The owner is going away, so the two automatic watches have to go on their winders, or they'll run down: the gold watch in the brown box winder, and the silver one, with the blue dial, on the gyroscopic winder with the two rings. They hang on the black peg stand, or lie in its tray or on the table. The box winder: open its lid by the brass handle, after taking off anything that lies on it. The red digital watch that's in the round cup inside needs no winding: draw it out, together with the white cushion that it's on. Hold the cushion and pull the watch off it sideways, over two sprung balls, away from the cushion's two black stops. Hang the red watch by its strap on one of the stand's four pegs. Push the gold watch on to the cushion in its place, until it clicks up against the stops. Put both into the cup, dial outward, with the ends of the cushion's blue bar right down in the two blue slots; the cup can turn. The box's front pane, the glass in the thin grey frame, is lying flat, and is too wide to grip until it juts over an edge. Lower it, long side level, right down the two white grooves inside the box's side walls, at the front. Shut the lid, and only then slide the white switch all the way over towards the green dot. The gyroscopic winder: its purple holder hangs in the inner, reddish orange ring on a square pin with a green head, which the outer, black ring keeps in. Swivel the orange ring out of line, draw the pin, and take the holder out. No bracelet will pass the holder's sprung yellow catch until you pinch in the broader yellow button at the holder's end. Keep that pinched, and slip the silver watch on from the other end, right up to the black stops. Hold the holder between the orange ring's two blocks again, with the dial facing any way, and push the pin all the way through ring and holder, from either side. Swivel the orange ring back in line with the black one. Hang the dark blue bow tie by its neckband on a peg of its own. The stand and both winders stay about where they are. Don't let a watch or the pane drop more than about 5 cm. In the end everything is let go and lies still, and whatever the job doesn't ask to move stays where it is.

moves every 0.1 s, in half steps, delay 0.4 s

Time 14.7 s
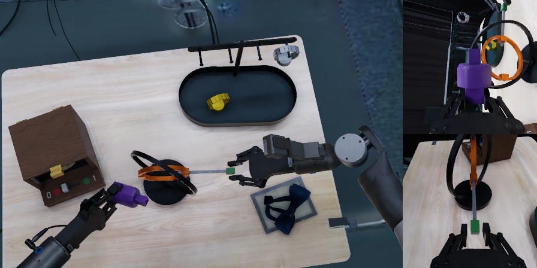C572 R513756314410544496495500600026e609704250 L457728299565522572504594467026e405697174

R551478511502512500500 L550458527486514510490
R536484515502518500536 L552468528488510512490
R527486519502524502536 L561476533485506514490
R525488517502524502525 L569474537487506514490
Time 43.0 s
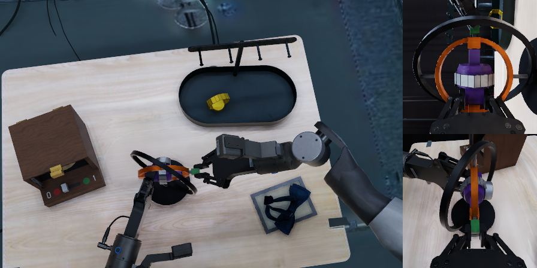C572 R493754313414550496496500600013e603706258 L471753313530499596499600502026e395709215

R496502497
R496502497
R496502497
R496502497
R496502497
R496502497
R496502497500498500516
R496502497500498500516
R496502497500500500514
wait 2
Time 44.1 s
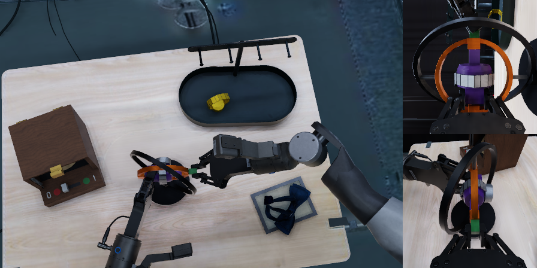C572 R492754313414550496496500600013e602707258 L471753313530499596499600502026e395709215

hold
hold
hold
hold
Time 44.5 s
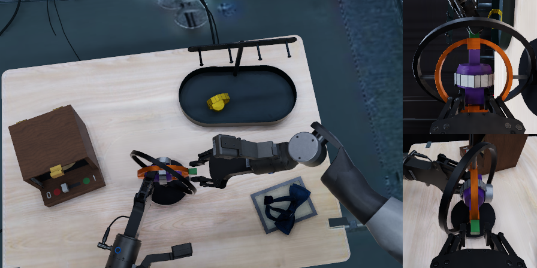C572 R492755313414550496496500600028e602707258 L471753313530499596499600502026e395709215

R520488500
R536478501
R542476506
R532478504
R526482503
R522486502
R512492502 L500502502498514500490
R504496501 L499504504498528500490
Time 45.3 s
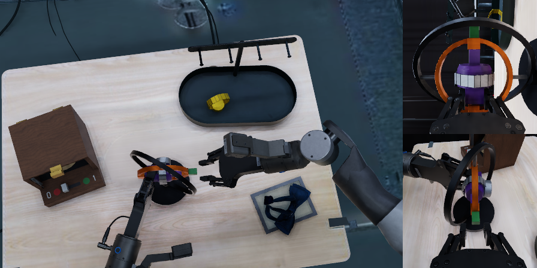C572 R497752313414551496496500600028e606704257 L471753313530499596499600502026e395709215

L499502508500534502490
L499502508500534502490
L499502508500534502490
L501502508502534502490
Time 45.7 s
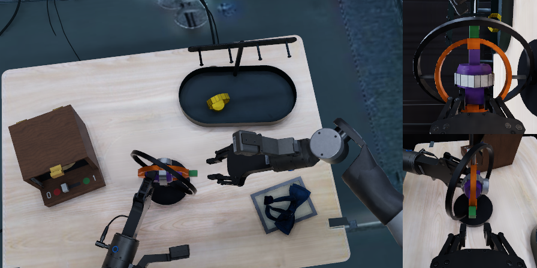C572 R501749313414551496496500600028e608702256 L472753313533499594500600501026e394708216

L501502508502534502490
L501502508500534502490
L501502508500534502490
L503502509502534502490
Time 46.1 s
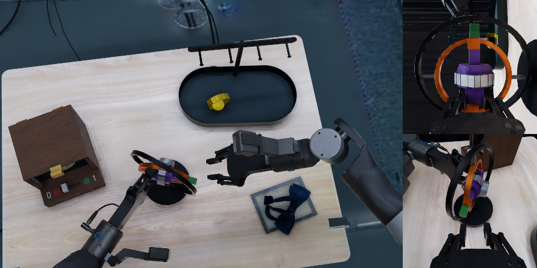C572 R501749313414551496496500600028e608702256 L472753315558499582500600501026e388701221

L501502506502520502490
L499502506
hold
hold
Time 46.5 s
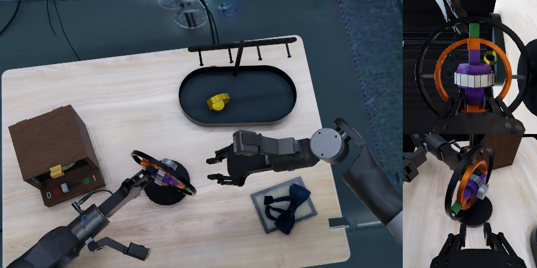C572 R501749313414550496495500600028e608702256 L473753315574499567500600500026e386698226

hold
R502498498501492486540 L500502500500500502524
R505496495501484474540 L500502500500500502524
R504490499503480470528 L500500500500500500520
R505492497503478470509 L500496500500500500505
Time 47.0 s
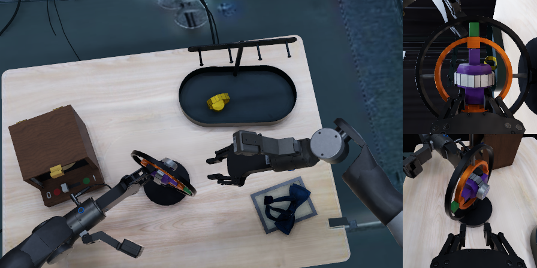C572 R501749313414550496495500600028e608702257 L473753316580499560500600501026e387698229

R506494499503478470500 L500496500
R506496501505480470500 L500496500
R511502504507480471500 L477496484
R515504505509478471500e486458554 L452496465
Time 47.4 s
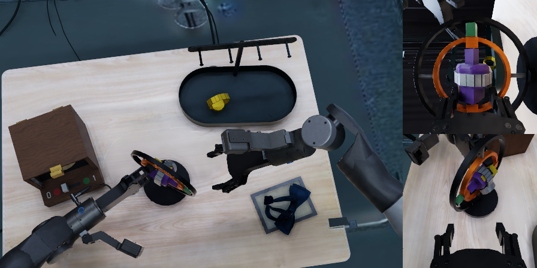C572 R503749312425565487485502599066e607699263 L473754316580500560499600501048e386698229

R509502504507486483500e497460540 L463504471
R519508506509486483500 L465504471498498498500
R533518506512480478500 L458498462
R548524507516474481500 L461500467492488488500
